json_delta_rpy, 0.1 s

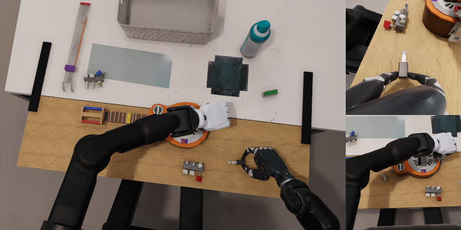R 379 -255 31, -14 69 -71, 98 20 0, 14, tips -16 97 166, -15 138 176, -33 104 137, -39 104 115, -53 104 115. L 477 -142 79, -25 1 -97, 23 -97 -7, 16, tips 42 111 146, 41 157 144, 50 116 106, 63 116 91, 86 113 82. Camera 297 -33 1038, 20 3 -98, 14 -99 0

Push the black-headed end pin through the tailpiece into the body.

{"right": {"position": {"x": 11.2, "y": 2.0, "z": 6.6}, "rotation": {"roll": 0.0, "pitch": 0.0, "yaw": -1.0}, "grip": 0.00}, "left": {"position": {"x": 0.8, "y": 3.3, "z": 0.0}, "rotation": {"roll": 0.0, "pitch": -0.5, "yaw": -0.5}, "grip": 0.00}}
